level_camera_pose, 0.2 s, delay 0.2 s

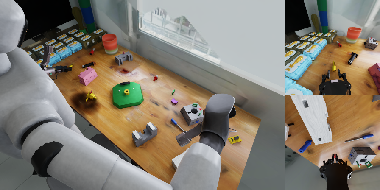R 289 669 281, 15 99 8, -36 -2 93, 7. L -529 714 816, 28 50 82, 95 -1 -31, 37. Camera 735, 0 78 62, 100 0 0
R572667320515599508464498593007 L368679454528550582595499469037

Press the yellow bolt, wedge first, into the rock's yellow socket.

R572667320515599508464498593000 L369680456528550582595499468037
